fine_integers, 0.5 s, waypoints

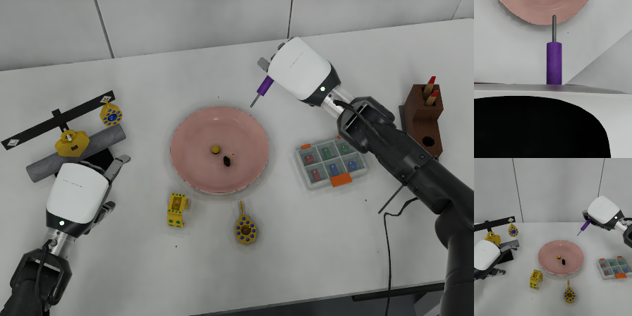R 646 -107 159, 45 28 -85, 42 77 47, 15, tips -57 136 171, -53 173 165, -41 122 106, -58 127 97, -85 124 93. L 484 218 90, 53 -33 -78, 64 -45 62, 85, tips -4 99 189, -5 206 180, 5 124 115, 23 129 113, 45 130 116. Camera -3 63 1093, 45 -7 -89, -14 -99 0
64605,-10691,15854,7584,26024,5734,1483,-5725,13593,17090,-5260,17304,16526,-4058,12162,10555,-5843,12703,9710,-8526,12413,9273,48426,21774,9041,22321,11729,4426,8455,-364,9925,18930,-534,20573,17971,466,12355,11461,2349,12927,11252,4464,13008,11634

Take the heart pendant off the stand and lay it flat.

64599,-10685,15847,7581,26027,5732,0,-5727,13586,17093,-5243,17226,16509,-4058,12162,10555,-5843,12703,9710,-8523,12413,9268,53370,28617,12439,21484,8539,11918,8416,-365,9931,18930,-534,20571,17972,466,12355,11461,2349,12927,11251,4464,13008,11634
